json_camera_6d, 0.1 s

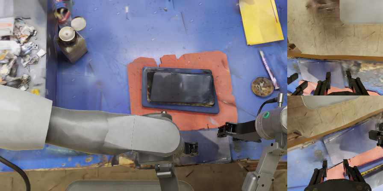R 198 93 863, -32 21 92, -93 -24 -27, 35. L 87 132 849, 26 24 93, -96 11 25, 34. Camera 875, 3 -27 -96
{"right": {"position": [0.198, 0.093, 0.863], "rotation": [-0.164, 0.948, -0.273, -0.932, -0.239, -0.271], "gripper": 0.035}, "left": {"position": [0.087, 0.132, 0.849], "rotation": [0.040, 0.964, -0.264, -0.964, 0.107, 0.245], "gripper": 0.034}}

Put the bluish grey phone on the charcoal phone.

{"right": {"position": [0.197, 0.094, 0.867], "rotation": [-0.168, 0.947, -0.274, -0.932, -0.243, -0.269], "gripper": 0.034}, "left": {"position": [0.088, 0.134, 0.852], "rotation": [0.034, 0.964, -0.265, -0.964, 0.101, 0.244], "gripper": 0.034}}
